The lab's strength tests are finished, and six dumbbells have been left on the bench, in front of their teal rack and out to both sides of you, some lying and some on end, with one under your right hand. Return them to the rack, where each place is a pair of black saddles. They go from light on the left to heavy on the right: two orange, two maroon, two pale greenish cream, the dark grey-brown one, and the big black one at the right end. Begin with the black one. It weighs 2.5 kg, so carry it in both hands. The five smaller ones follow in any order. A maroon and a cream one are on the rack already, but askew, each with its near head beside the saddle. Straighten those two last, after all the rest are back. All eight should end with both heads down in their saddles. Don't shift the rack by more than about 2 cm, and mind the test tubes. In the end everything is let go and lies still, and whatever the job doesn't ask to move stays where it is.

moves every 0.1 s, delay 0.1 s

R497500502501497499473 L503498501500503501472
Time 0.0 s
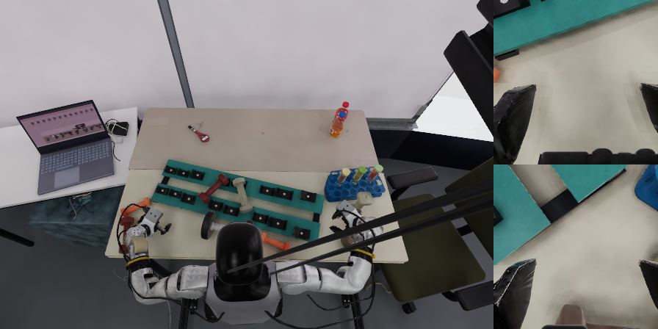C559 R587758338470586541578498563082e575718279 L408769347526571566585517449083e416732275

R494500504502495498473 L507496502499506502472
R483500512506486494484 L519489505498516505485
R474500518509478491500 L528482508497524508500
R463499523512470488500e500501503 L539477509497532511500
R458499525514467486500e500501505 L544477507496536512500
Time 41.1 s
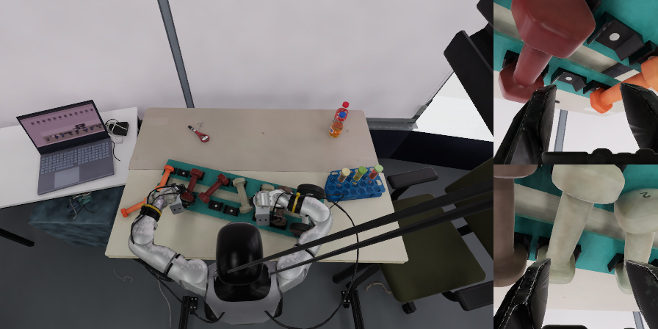C559 R508749358498592540400501493059e552700323 L421753373494580560405514471051e418699304

R460507521505486500500 L470499493508463481500
R471509520505490499500 L469501492508463482500
R486507516503495499500 L468502492508462483500
R493505511502497499500 L464503491508461484500
R501499508 L465505490507461485500
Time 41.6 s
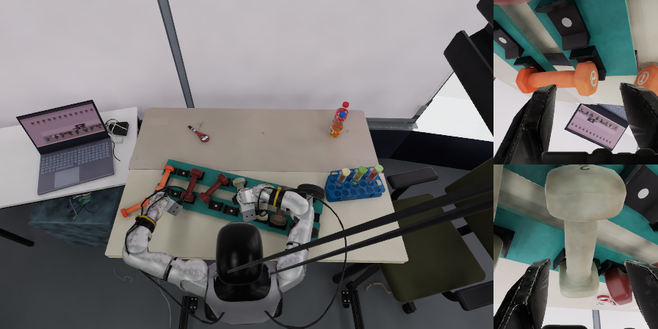C559 R492754363490590542403501474059e539702329 L407756368478577560441538429051e415701297

R499497504 L464505489508460486500
R499497503 L464506488508460487500e498511499
R499497503 L465508487508460488500e499513502
R499496503 L467505489510460489500
R499496502 L467501490511460490500
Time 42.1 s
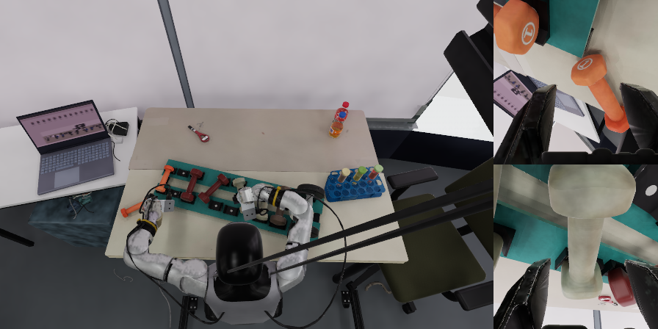C559 R492754365490590542403502474059e538703329 L392762361459577548496551414051e414705297

R499497502 L473505490509466492500
R500498501 L476505491508471494500
L483503494505480497500
L487501496504487499500
L492499498502494500500
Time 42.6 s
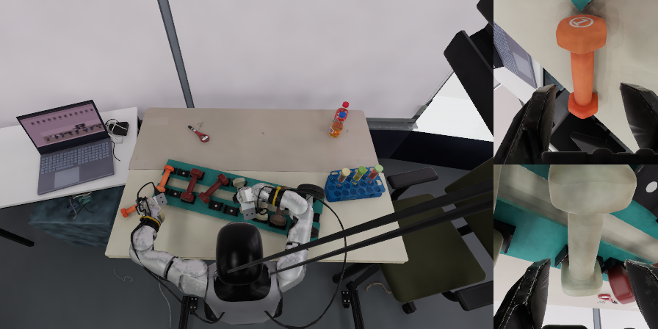C559 R492753365490590543403502474059e538702329 L383764358447577536536558427051e416710301

L496498499502497500500
L499498500
hold
hold
hold
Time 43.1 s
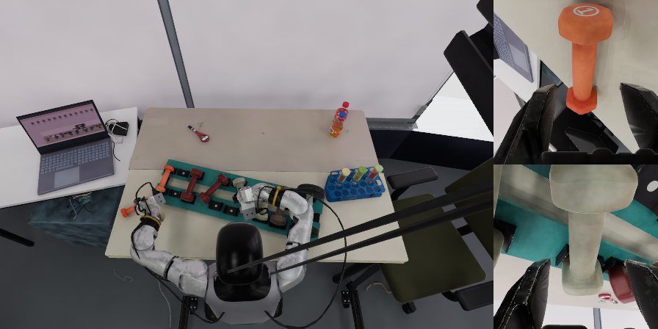C559 R492753365490590543403502474059e538702329 L382764357445576534538559429051e416710302

hold
hold
hold
hold
L491506503500499500495
L484512507500498500495
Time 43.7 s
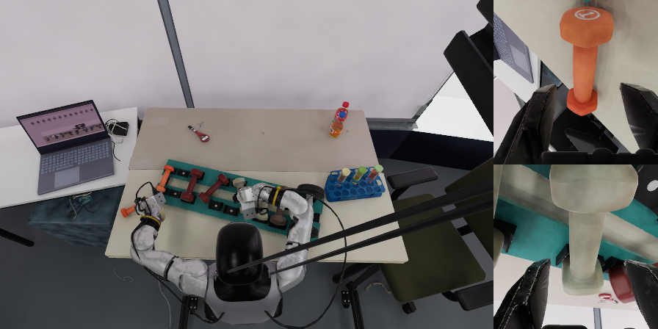C559 R492753365490590543403502474059e538702329 L382764358446576535539560430051e416710301

L478516509500498501493
L479518510500499501495
L482513507499500502495
L486508504
L487503499499500503492
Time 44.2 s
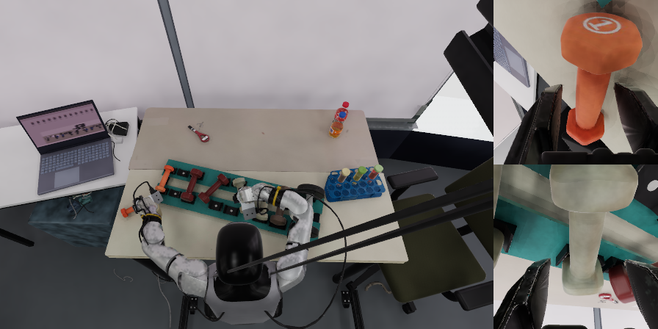C559 R492753365490590543403502474059e538702329 L376772362446577535541560431041e422718308

L494504499499500502493
L496504499499501502490
L497504499499501501493
L498502499499501501469
L498501499499500501472
